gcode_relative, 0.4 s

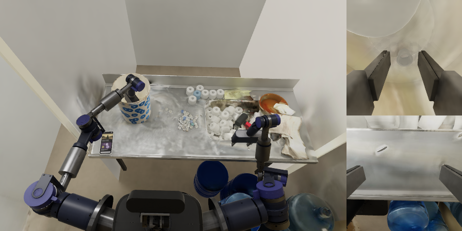R 424 -467 182, 5 2 -100, 2 -100 -1, 90. L 656 237 160, -11 9 -99, -81 -59 4, 33. Camera -105 -38 1377, 52 0 -85, 2 -100 2

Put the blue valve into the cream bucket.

T2 G91 G1 X5.7 Y-4.3 Z18.7 A-0.1 B-1.5 C2.5 S31.9
